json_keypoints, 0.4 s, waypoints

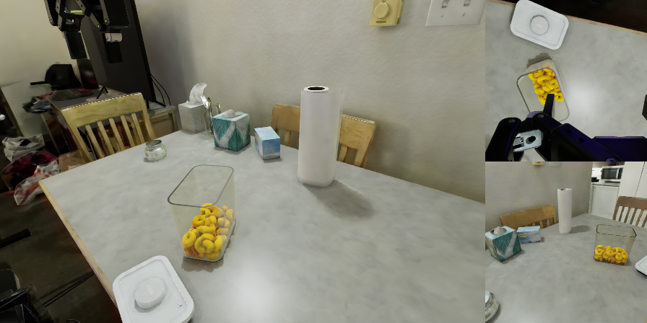R 421 3 404, -5 6 -100, -18 98 6, 88. Camera 279 -429 433, 63 62 -47, 68 -73 -6
{"arm": {"points": [427.2, -4.0, 523.5, 430.4, -50.3, 400.4, 410.9, 55.5, 407.3]}}

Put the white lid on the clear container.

{"arm": {"points": [379.5, -71.3, 379.4, 376.3, -122.6, 258.3, 379.3, -14.8, 260.6]}}
